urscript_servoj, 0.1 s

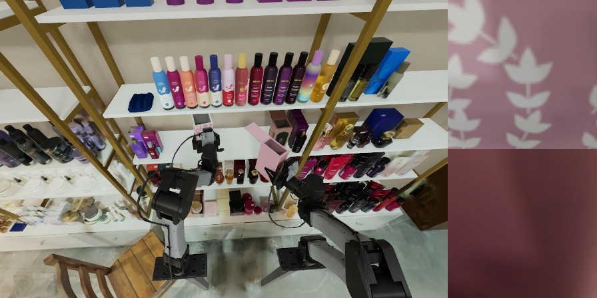R joints 1 58 14 44 -34 -1, 311 -150 111, 82 57 -1, 57 -82 1, 52. L joints -23 109 57 59 -35 5, 510 144 140, 97 22 10, 22 -97 -1, 83. Camera -124 72 735, 66 -3 -75, -6 -100 -2
servoj([0.0172, 1.0193, 0.2471, 0.7625, -0.5886, -0.0131]) # right
rq_move(121) # right
servoj([-0.3940, 1.8980, 0.9901, 1.0315, -0.6116, 0.0849]) # left
rq_move(39) # left

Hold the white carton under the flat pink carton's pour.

servoj([0.0206, 1.0292, 0.2466, 0.8164, -0.5946, -0.0673]) # right
rq_move(156) # right
servoj([-0.4493, 1.8298, 0.8033, 1.1539, -0.6805, 0.1223]) # left
rq_move(75) # left
